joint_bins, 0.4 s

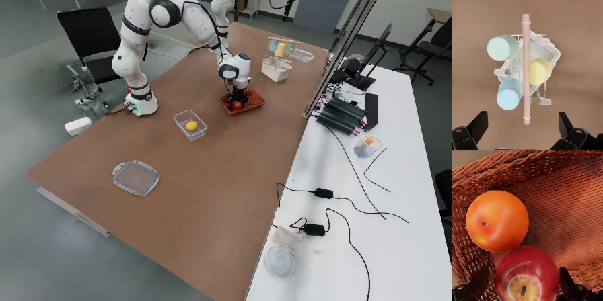R joints 29 30 0 -115 -1 145 -96, 523 -244 43, -1 0 -100, 81 59 -1, 88. L joints -17 6 -1 -90 1 97 -24, 572 373 417, 0 0 -100, 12 -99 0, 88. Camera 852 -1168 868, -22 55 -81, 89 45 7

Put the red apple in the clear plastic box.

128 128 128 128 128 128 128 92 128 128 128 128 128 128 128 255
